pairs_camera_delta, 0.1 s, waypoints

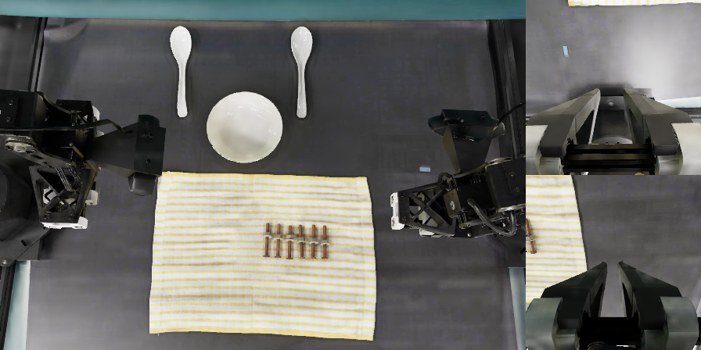R 243 70 667, -2 28 96, 100 5 0, 9. L -238 11 644, -6 29 96, -1 96 -29, 22. Camera 797, -1 -27 -96

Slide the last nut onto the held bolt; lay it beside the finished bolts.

R: position x=+13 y=-4 z=+0 rotation rx=+0.2 ry=+1.7 rz=-0.8 grip=-1 | L: position x=+0 y=+0 z=+0 rotation rx=+0.1 ry=+0.1 rz=+0.0 grip=+1
